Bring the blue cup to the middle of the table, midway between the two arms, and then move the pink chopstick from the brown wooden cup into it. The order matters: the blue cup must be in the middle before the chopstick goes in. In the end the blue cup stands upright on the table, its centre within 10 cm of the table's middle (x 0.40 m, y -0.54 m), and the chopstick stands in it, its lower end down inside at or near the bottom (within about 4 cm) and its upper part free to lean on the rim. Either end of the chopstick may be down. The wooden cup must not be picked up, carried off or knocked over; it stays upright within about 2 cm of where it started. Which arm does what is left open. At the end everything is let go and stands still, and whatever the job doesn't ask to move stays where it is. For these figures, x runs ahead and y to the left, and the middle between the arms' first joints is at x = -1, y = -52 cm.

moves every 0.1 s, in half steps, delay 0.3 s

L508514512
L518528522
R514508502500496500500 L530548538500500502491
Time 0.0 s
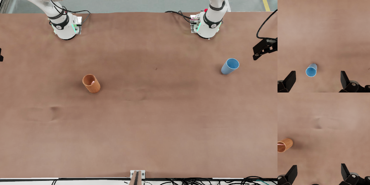C570 R355639332495600505401496490090e360590444 L617639331505600501400505503089e623589447

R526514504500492500500 L542560552498498504491
R536520506500490500500 L546560564496500504492
R554532508498484498490 L546560572496500506494
R568540512498480498490 L543560578494500506494
R578544517498476498490 L541562578494500508494
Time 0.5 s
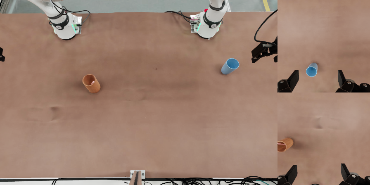C570 R358640332495600506401496488090e361590444 L621648334505600504400505502080e623589451

R560532520498482498500 L528546562494500506500
R562530526496482496492 L526546560494500508493
R564530526496480496493 L526548558494500508494
R574536527496476496493 L530554560494502508495
R564530528496480496500 L524544554496502508500
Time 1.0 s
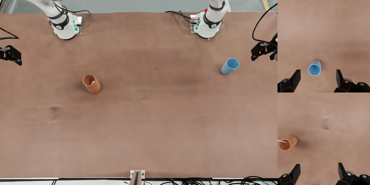C570 R370648331495600506403496477079e362590444 L629659344504600503400504501073e624588461

R568532528496480494493 L526546556494500508494
R570534528496480494492 L528548556494500508494
R576538527496478494493 L532554560494500508494
R564530526496480494500 L524542552494500508500
R566532526498480494493 L526544554494500508495
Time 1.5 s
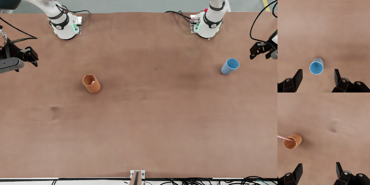C570 R383655333495600504406497465065e364589447 L635670352502600503400502500061e625588469

R570532526498478494492 L526546554494500506495
R578536525498478494493 L530552558494500506495
R564530524498482494500 L524542550494502506500
R568532522498482494494 L526546552492502506494
R570536520498480492493 L528548552492502504495
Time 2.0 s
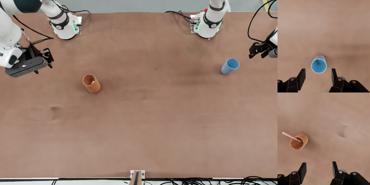C570 R396662336495600503412497453057e366589448 L641681360500600504400500499056e625588474

R578540519498478492494 L532556556492500504495
R564534516498482494500 L528544548494500502500
R566540514498484494494 L528548548494502502493
R570544512500482494494 L530550546494502502494
R578552511500480494494 L534560548494502502495
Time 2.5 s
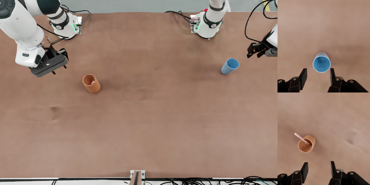C570 R409669339496600501418498443051e368589448 L647692368497600503400497498050e626589478

R564544510500484494500 L530548542494502500500
R562552508500480494491 L528552542494502500494
R560556508500478494491 L526556540494502500494
R560560508500476496491 L526562538494502500494
R554554508500480496500 L526554534
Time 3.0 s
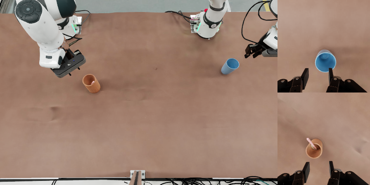C570 R421678341498600501424499435044e370590446 L651703375494600502400494497044e626589480

R540550506500486496500 L522550526
R524544502498490498500 L518544516
R514538500498494498500 L516540510
R508534500 L516538508
R508528500 L516534506
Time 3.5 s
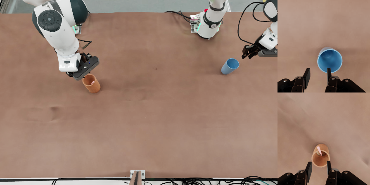C570 R431688342500600501432500427036e372592442 L653714380493600500400493497038e627589480

R508524500 L516528506
R508520500498496500500 L516524504
R506518500 L516522504
R506518500 L516522504
R504518498 L516520506
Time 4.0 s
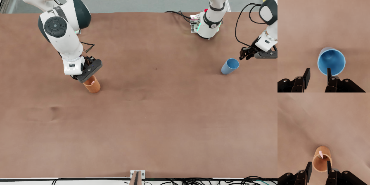C570 R432693342500600501432501426036e373592440 L653719381493600500400493497038e628589477

R502512498 L514516504
R500508498 L514510504
L512506502
L512504502
L512504502
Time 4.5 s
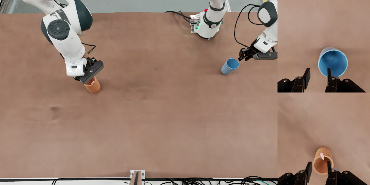C570 R433696343501600502433502426036e373593439 L654722381493600500400493497038e628588475

L512504502
L512504504
L508502504
L506502502
hold
hold
